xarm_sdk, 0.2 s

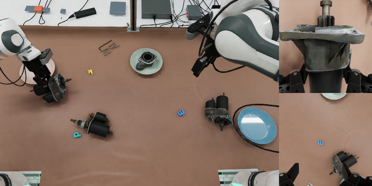R 400 -266 371, -1 1 -100, 66 -75 -1, 87. L 495 440 72, -41 -32 -85, -87 -12 47, 61. Camera -2 -4 951, 46 -3 -89, -1 -100 3
right.set_servo_cartesian([400.0, -266.0, 371.1, -179.6, 0.1, 41.1])
right.set_gripper_position(843)
left.set_servo_cartesian([495.1, 440.0, 72.1, 151.1, -13.6, -75.0])
left.set_gripper_position(592)

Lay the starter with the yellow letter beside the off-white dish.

right.set_servo_cartesian([402.7, -263.9, 369.0, -179.8, -0.2, 40.1])
right.set_gripper_position(558)
left.set_servo_cartesian([502.9, 466.9, 83.7, 153.4, -10.2, -78.4])
left.set_gripper_position(207)
